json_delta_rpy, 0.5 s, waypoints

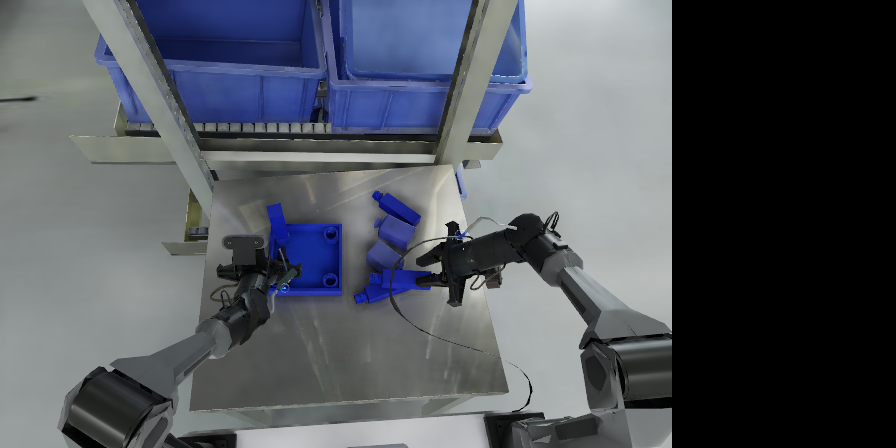R 305 -144 86, 11 64 -76, 98 -17 0, 26. L 379 171 59, 81 -5 -59, 6 100 0, 51. Camera -7 32 849, 49 -1 -87, -6 -100 -2

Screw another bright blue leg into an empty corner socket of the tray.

{"right": {"position": {"x": -0.9, "y": 0.7, "z": -0.5}, "rotation": {"roll": 0.4, "pitch": 0.5, "yaw": 0.2}, "grip": 0.66}, "left": {"position": {"x": -0.6, "y": -1.5, "z": -3.5}, "rotation": {"roll": -0.3, "pitch": 0.3, "yaw": 0.3}, "grip": 0.32}}
